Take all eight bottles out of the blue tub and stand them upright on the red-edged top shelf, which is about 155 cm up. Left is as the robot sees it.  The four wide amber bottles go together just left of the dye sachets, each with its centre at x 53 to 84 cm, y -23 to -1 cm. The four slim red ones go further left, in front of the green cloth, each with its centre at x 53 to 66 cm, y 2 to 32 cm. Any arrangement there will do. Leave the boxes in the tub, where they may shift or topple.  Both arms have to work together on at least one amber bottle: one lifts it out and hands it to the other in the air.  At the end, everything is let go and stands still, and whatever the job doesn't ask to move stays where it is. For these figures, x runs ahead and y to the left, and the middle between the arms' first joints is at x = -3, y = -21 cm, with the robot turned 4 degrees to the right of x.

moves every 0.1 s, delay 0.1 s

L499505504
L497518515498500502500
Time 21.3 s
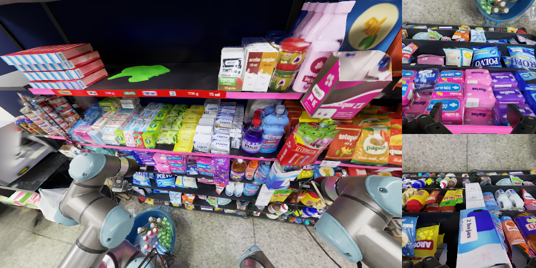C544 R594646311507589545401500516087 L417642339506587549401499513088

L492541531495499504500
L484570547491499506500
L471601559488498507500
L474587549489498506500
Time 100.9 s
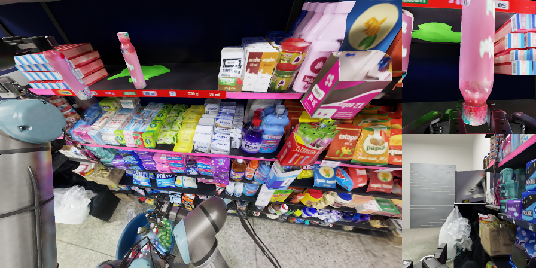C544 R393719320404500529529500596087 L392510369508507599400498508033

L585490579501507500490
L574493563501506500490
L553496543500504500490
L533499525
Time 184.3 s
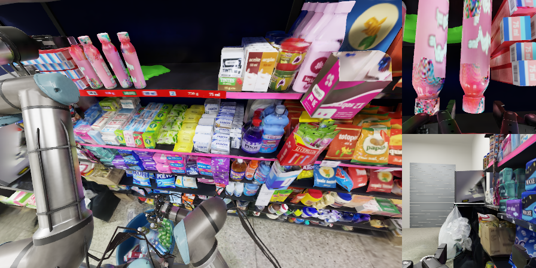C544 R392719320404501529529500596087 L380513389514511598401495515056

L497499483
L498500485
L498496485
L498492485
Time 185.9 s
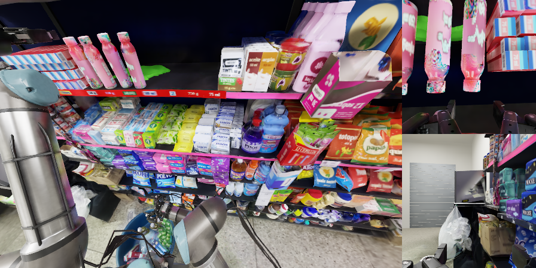C544 R392719320404501529529500596087 L378508379514511598401495515056

hold
L494508501498499501500
L476531503493497504500
L450567502484493508500
L420610496474490512500
L429597494477491510500
L410630479469491511500
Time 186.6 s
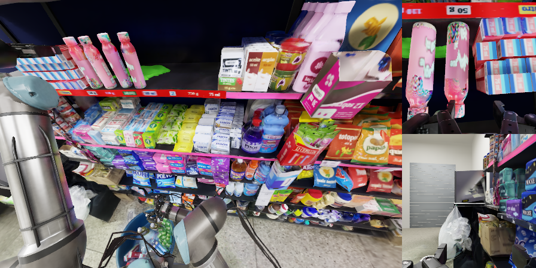C544 R392719320404501529529500596087 L365525380507526596401490510056

L432600479476493508500
L416634459468494508500
L437604464475496506500
L424639438468496505500
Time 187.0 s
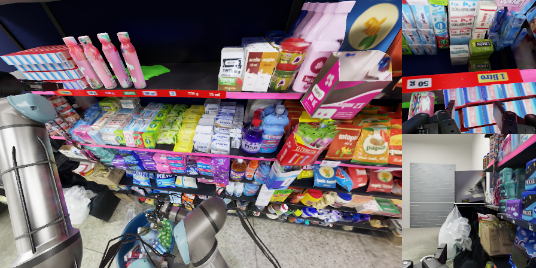C544 R392719320404501529529500596087 L346553374498548588401484507056

L443608448475497503500
L437639421468498501500
L454607436476499499500
L454632410471501497500
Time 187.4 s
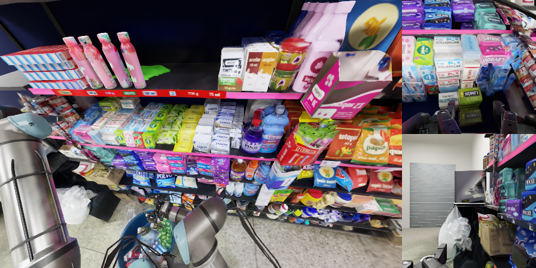C544 R392719320404501529529500596087 L331583360495567574402484508056

L468600429478501496500
L473617408475502494500
L483587429482502494500
L488596416480503492500
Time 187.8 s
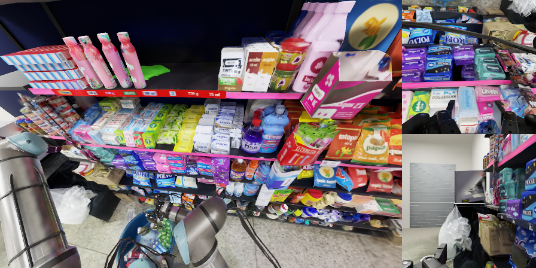C544 R392719320404501529529500596087 L323610340498581559401489512056

L495592416482503491500
L499579426484503492500
L501557446489502494500
L502535466493501496500
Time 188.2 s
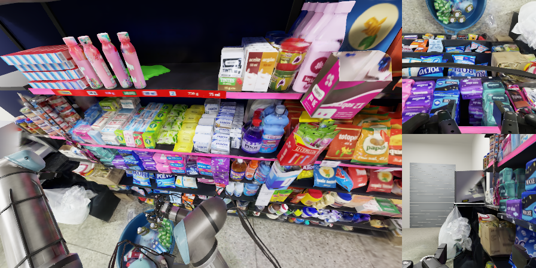C544 R392719320404501529529500596087 L321630322505588547401498515056

L502518482496501498500
L501509491
L501504495
L501502497
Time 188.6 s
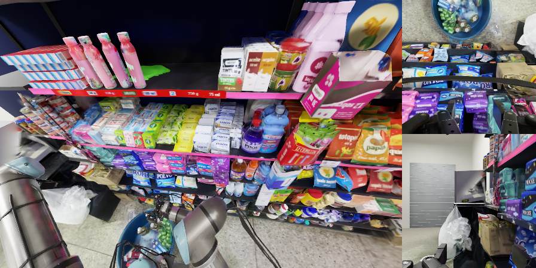C544 R392719320404501529529500596087 L321634318507590544401500516056

hold
hold
hold
hold
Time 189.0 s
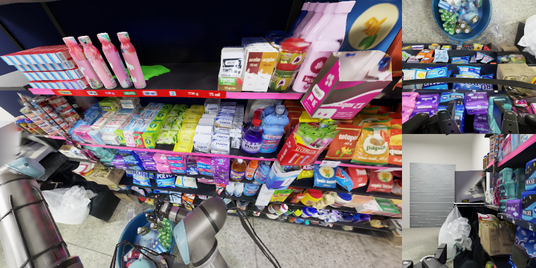C544 R392719320404501529529500596087 L321635317507590543401500516056

hold
L497502503
L490510509500499499500
L478522518499497499500
L464538530497496498500
L450557541496494498500
L438577551494492497500
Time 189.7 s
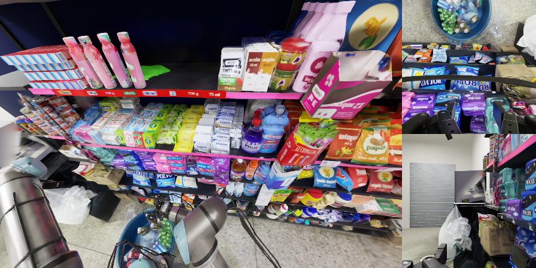C544 R392719320404501529529500596087 L316641322507590542401501514056

L428598560493491497500
L443581549494493497500
L439599552494492497500
L437619555493491497500
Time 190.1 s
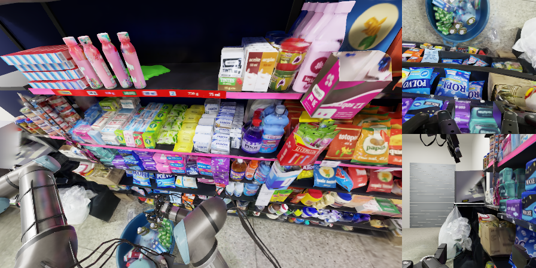C544 R392719320404501529529500596087 L300661335507592538400504507056

L450599544494492498500
L446623548493490498500
L462594535495493498500
L458622538494491498500
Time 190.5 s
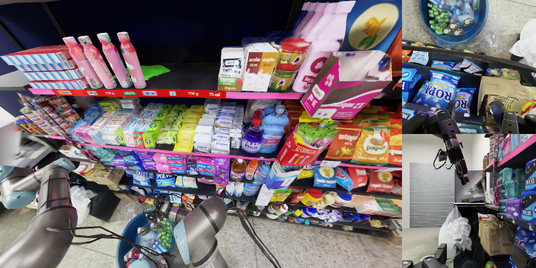C544 R392719320404501529529500596087 L287688346506594533400507499056

L469595528495493498500
L466629531493491498500
L475601523495493498500
L474637524493491498500
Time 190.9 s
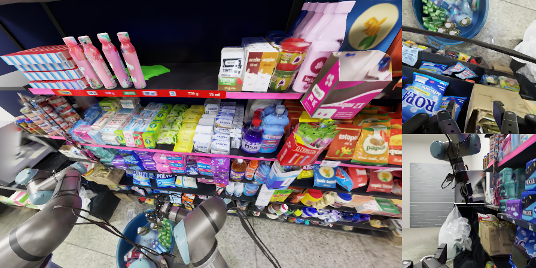C544 R392719320404501529529500596087 L279715353506596529401508492056

L482607518495493499500
L483642516493491499500
L489611511495493499500
L493645507493491499500
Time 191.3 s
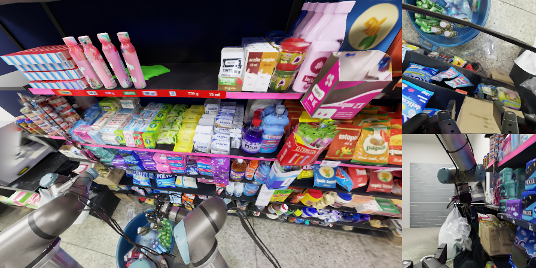C544 R392719320404501529529500596087 L275740357505597525401509486056

L496613504495493499500
L502646498493491499500
L503613497495493499500
L511644488493491500500
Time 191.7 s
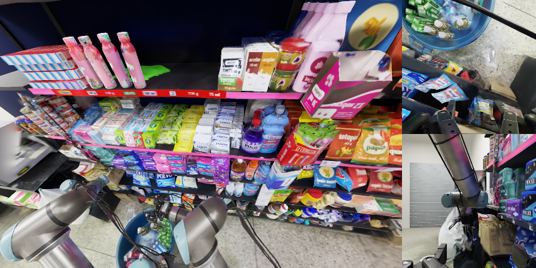C544 R392719320404501529529500596087 L273775358504598519403509478056

L511611489495493500500
L520639479494491500500
L517606482495493500500
L527632471494491500500
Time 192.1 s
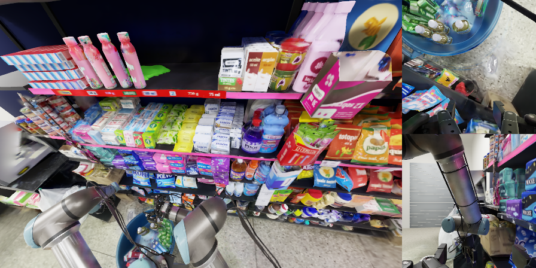C544 R392719320404501529529500596087 L276805354503599515405508471056

L522600476495494500500
L533622464494492500500
L527593471495494500500
L537611460495492500500
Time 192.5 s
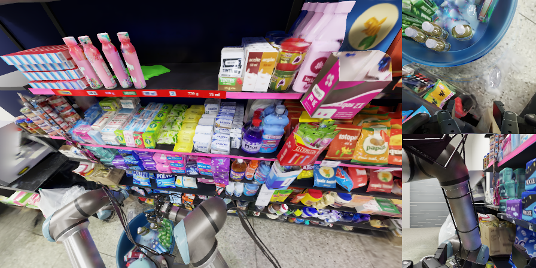C544 R392719320404501529529500596087 L283832347503599510406506465056

L546622449494491501500
L538599457495493501500
L545604449495493501500
L548600445495493501500
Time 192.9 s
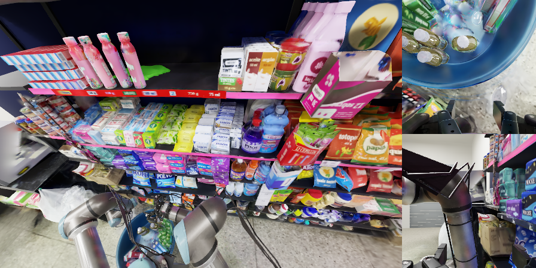C544 R392719320404501529529500596087 L292858337502600506409504459056

L551598441495493501500
L550589442495493501500
L543574449496494501500
L533554461497495501500
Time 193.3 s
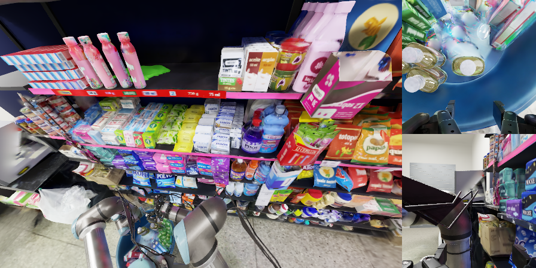C544 R392719320404501529529500596087 L303880323501600502411501454056

L522534474498497501500
L513520485
L507510492
L504505496
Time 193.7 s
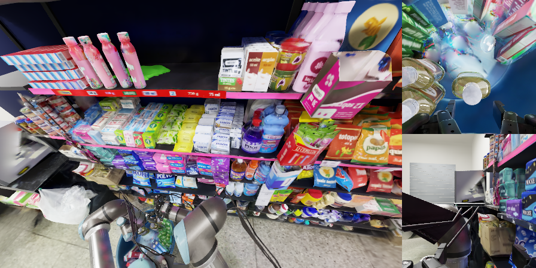C544 R392719320404501529529500596087 L308888317500600500413500451056

L502503498
L501502499
L501502499
hold
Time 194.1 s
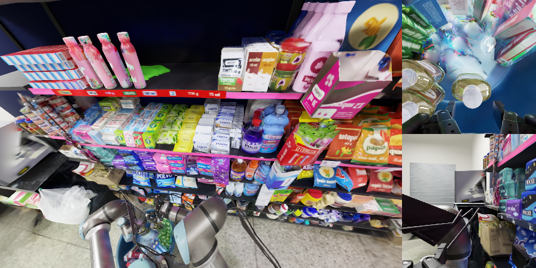C544 R392719320404501529529500596087 L309889317500600500413500451056

hold
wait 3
L500505501
L500511501
L500517500
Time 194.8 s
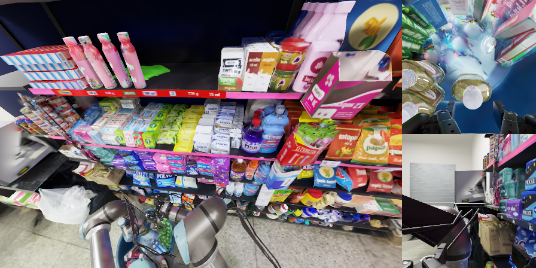C544 R392719320404501529529500596087 L309890317500600500413500451056

L500521500
L500522499
L500523499
L500524499
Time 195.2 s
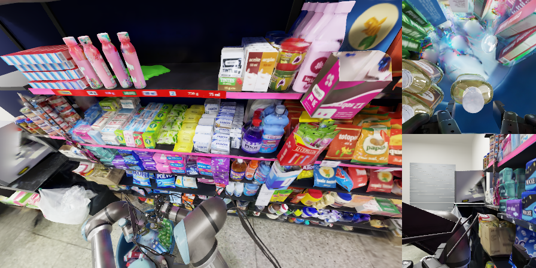C544 R392719320404501529529500596087 L309894317500600500413500451056

L500525499
L500525499
L500524499
L500519499500500499460
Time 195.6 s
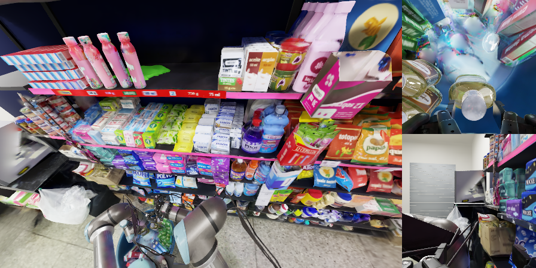C544 R392719320404501529529500596087 L309900317500600500413500451056

L500513499500500499460
L500508499500500499460
L501504499
L501502499500500500460
